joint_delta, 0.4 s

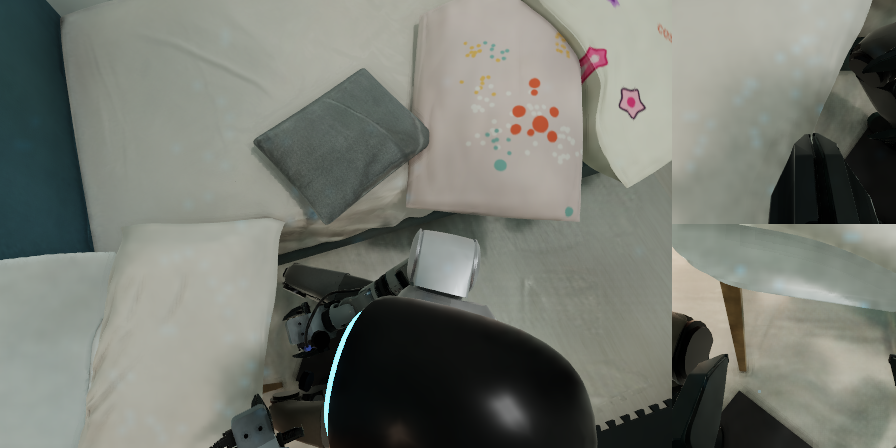R joints -3 -12 44 29 6 -13 -5, 199 18 464, 69 51 -52, 57 -82 -5, 78. L joints -3 86 -43 -32 -44 -3 2, 205 125 626, 53 -59 -60, -80 -58 -13, 0. Camera 105 -31 1261, 8 -29 -95, -96 -27 0

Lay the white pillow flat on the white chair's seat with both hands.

R517484501490508514512499 L526540511478484466520500
